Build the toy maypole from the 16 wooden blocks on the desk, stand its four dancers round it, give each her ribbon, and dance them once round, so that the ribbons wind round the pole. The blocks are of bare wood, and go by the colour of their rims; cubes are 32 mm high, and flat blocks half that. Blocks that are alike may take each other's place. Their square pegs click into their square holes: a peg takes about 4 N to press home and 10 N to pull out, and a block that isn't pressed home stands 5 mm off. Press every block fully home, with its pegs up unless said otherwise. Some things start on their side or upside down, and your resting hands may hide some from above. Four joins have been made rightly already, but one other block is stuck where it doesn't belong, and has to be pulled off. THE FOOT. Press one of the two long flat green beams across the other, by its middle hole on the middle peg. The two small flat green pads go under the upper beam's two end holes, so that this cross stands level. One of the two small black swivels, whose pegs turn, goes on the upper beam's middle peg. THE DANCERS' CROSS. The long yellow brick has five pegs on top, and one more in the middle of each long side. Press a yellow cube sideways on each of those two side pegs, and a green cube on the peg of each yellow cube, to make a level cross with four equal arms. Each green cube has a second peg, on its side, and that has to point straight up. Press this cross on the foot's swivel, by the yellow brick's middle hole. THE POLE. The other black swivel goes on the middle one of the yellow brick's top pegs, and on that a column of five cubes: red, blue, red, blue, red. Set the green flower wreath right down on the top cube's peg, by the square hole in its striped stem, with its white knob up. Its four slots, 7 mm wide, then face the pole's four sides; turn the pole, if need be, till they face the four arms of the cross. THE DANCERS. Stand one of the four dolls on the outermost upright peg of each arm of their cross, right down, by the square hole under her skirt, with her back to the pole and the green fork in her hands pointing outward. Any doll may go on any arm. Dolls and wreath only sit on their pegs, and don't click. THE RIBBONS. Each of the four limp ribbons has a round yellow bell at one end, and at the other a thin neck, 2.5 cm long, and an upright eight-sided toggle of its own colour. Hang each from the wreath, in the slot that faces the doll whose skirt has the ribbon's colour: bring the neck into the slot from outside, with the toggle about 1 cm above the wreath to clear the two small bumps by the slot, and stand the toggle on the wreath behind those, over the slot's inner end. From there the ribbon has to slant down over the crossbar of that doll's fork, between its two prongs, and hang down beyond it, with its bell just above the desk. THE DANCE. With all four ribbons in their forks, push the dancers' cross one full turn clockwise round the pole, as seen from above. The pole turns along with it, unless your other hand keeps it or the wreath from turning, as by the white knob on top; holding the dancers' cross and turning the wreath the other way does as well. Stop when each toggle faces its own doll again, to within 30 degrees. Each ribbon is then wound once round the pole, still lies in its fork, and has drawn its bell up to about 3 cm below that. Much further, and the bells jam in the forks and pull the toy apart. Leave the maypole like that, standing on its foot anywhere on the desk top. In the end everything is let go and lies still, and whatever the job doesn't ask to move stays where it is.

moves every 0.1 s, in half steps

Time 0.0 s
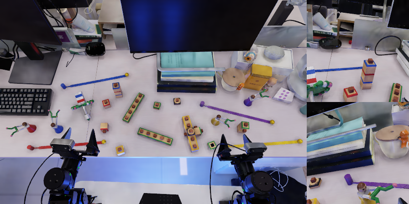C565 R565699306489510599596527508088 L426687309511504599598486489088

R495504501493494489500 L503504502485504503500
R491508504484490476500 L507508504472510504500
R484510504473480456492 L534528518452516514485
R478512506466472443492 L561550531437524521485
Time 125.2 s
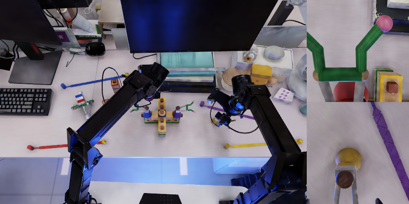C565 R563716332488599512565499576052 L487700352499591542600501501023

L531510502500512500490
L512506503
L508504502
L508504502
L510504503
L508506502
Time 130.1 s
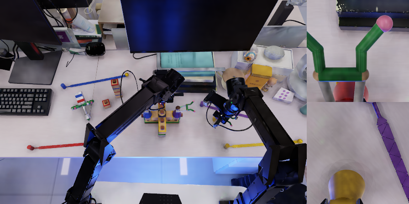C565 R560723334487599512565499576023 L499710353500591542600501499023

hold
hold
hold
L500500500500500500524
L500498500502500501524
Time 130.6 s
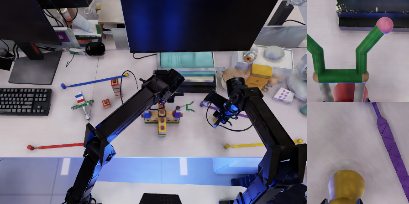C565 R560723334487598512565499576023 L499710353500591542600501499036

L500498500502500501516
hold
R483484485498510499490 L497476489
R465468468497520498490 L497454477
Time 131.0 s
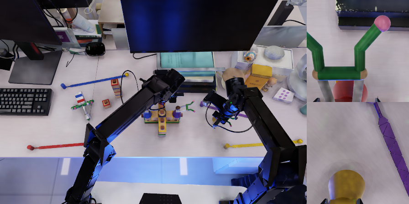C565 R559721332488599512567499574023 L500709352500591541600501499045

R437446442495536497490 L480422467
R424436425493550496490 L464400463
R408436420493560496490 L420434494504492500500
R402440426495566497490 L386480524505488503500
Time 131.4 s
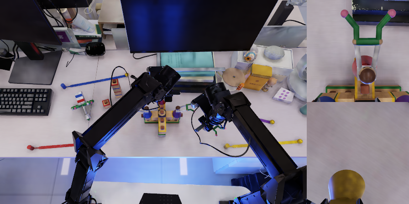C565 R542708319494599513584498554023 L491696348499590543600500501045

R390456442498570499490 L369504548507488504511
R381470453503574499490 L377500551509492501511
R380486494503570502490 L384500548510494499506
R382496530505566503490 L388508545510494499500
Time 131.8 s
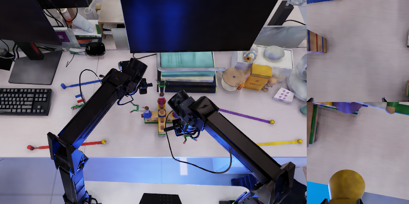C565 R517701314498599515598499518023 L465698357494589545599502510055

R424502546505548503490 L397538541509494501500
R462504538502530501490 L405558539509496501500
R491502523501514498490 L438546531508500498500
R501504510501506498490 L466524522506502497500
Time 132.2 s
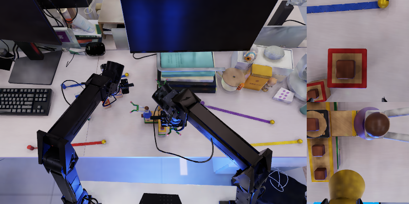C565 R509701320499599517600501501023 L448709363491588547599502515056

R505506503 L492500514506502497500
R502504504 L501494505
R502504504 L502494501
R502504504 L503494499
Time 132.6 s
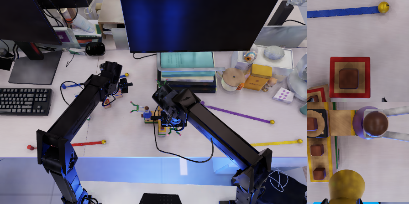C565 R509701319500599517600500501023 L447709364492587548599502515056

R502504504 L503494499
R502502504 L503494499
L502496501
hold
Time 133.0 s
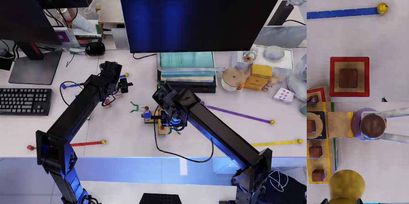C565 R509702320500598517600500500023 L447709364492587549599501514056

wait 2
R486502501 L500512507
R472504500 L500528516
R451510497 L499552530
R439514497499498502490 L496574539
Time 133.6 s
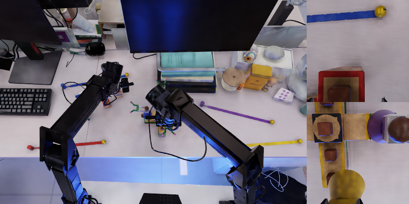C565 R503703320500598518600500501023 L448714367493587550599501514056

R460520497 L495560532
R486520496 L497538521
R498510499 L500516512
L500508504
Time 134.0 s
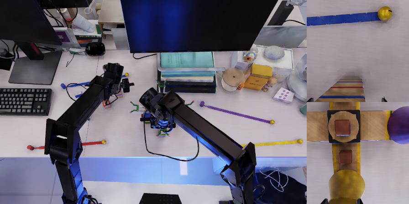C565 R499707320500599517600500501023 L447720371493587550599501514056

L499506502
L499506502
L497506501
L499506502
L499504502
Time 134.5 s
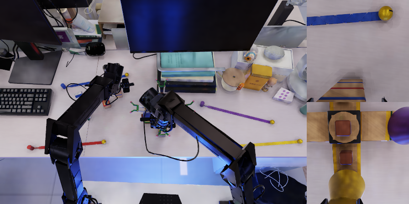C565 R499707320500598517600500501023 L447721371493587549599501514056

hold
hold
hold
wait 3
R500508500 L501502498500500500463
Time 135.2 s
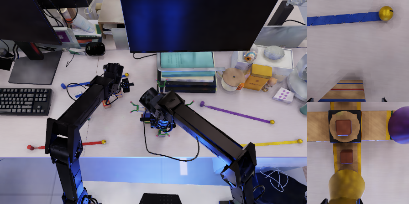C565 R499707320500599517600500501023 L447721371493587549599501514049

R499516497 L501500498500500500463
R498520499 L500500500500500500477
R497518501 L501502498500502500488
R497510501 L501500498500502500488
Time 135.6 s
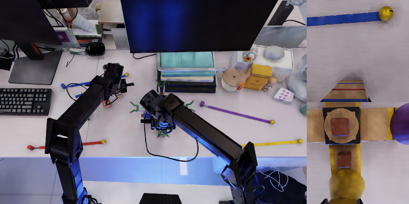C565 R499710320500599517600500501023 L447721371493587549599501513031

L500500500500500500488
L499476497
L499450495
L488426458500482500490
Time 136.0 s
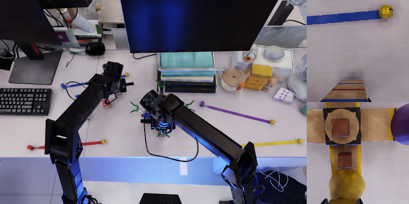C565 R499710320500599517600500501023 L447717369492587548599501514031

L476412423503464499490
L475434427502466501490
L481464449499474502490
L486488476499486502490
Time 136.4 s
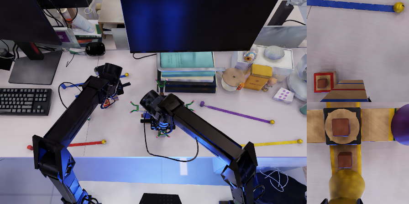C565 R499710320500599517600500501023 L445706359485587546595500530031

L487492490501492503490
L492492498
L493492500
L493492500
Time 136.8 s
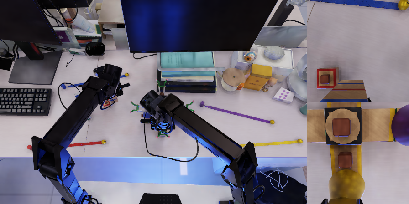C565 R499710320500598517600500501023 L444706358484587546595500531031

L493490500
L495492501
L497496501
hold
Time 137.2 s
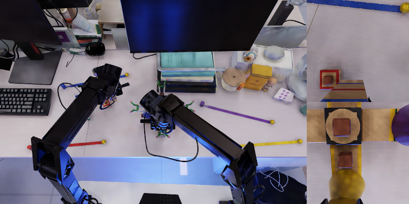C565 R499710320500598517600500501023 L443705358483587547595501532031

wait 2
R509500501500484500490 L486500501
R518500501500468500490 L472502500
R531500507501442498490 L450512498
R541500510501424498490 L441520498
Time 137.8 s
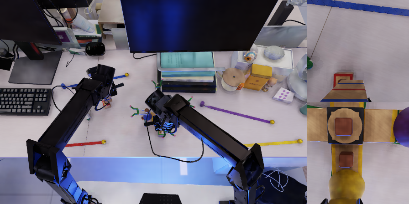C565 R503710320495598517597501525023 L436706357482587546594502534031

R543500518501414498490 L463522499
R540498523501410498490 L492522502
R527498518501430498490 L510516503
R516500512501452498490 L508508502
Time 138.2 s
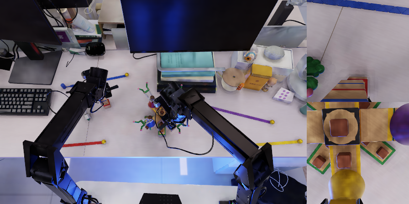C565 R509710324488598513576501565023 L432709357481587546594502534031

R509500505501476498490 L507504504
R503498502500490500490 L506504501
L506506501
L506506501
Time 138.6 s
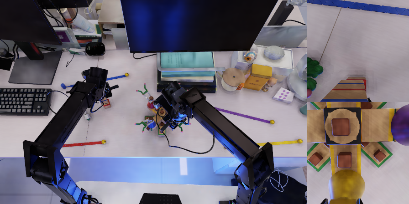C565 R510710324488598512571500571023 L432709357482587547594501534031

L504504500
L503504499
hold
hold
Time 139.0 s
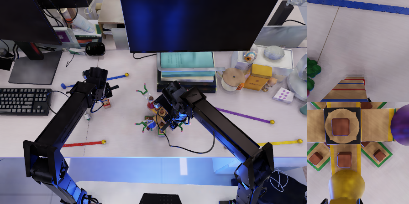C565 R510710324487598512571500571023 L432709357483587547594501533031

hold
hold
R500502500500500500524 L503504499
R500502500500500500524 L505506499
R500502500500500500516 L505504499
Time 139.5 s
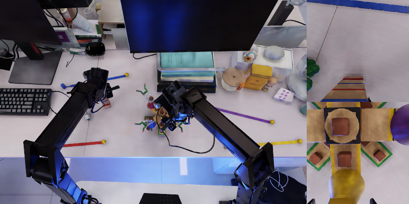C565 R510710324487598512571500571044 L433710357483587547595501532031

hold
R502482497 L499510502
R506462494 L497518501
R511432490 L497514501
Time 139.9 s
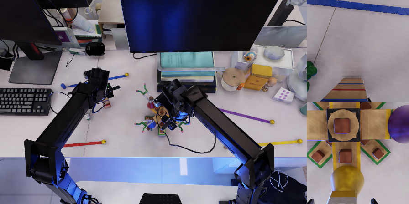C565 R510706324487598512571500571045 L433710358483586548595500532031

R516410484 L499512497
R514426485 L500512496
R511454486 L500512496
R509484489 L500512496
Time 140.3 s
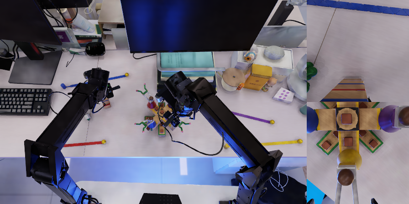C565 R512693323487598513571500571045 L433710358483586549595500532031

R504496493 L500512496
L500512496
L500512496
L501510494
L501512494
L501512494
L500512496
L501500494
L501488494497498498490
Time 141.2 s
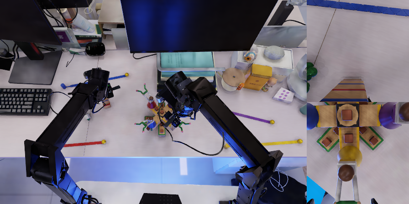C565 R512693322487598512571500571045 L433710358483586548595501533031

L501492494
L500494496
L498494499
L499494502
L499494502
L499494502
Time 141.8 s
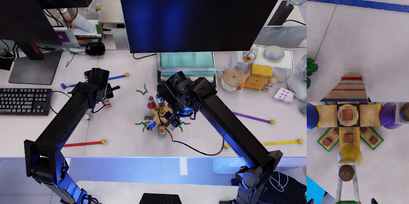C565 R512693322487598512571500571045 L434710357483587547594500533031

L499494502
L500496500
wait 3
L496502500
L492504502
L495504501
